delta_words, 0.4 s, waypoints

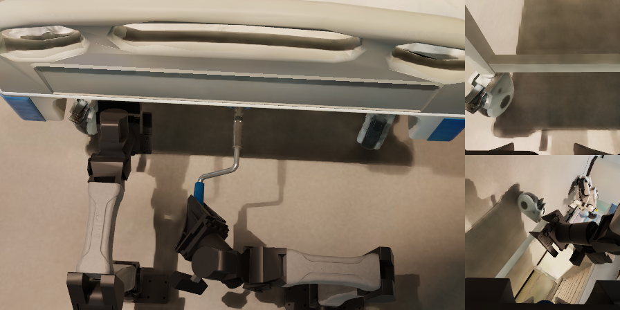R -75 1251 346, -59 40 70, -54 -84 4, 23. L -248 1391 548, 2 67 74, 100 2 -5, 74. Camera 1618, 0 94 34, 100 0 0

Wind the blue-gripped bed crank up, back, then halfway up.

R right 110 down 34 near 6 tipaway 1 ccw 1 tipleft 7 close 23 L right 0 tipaway 0
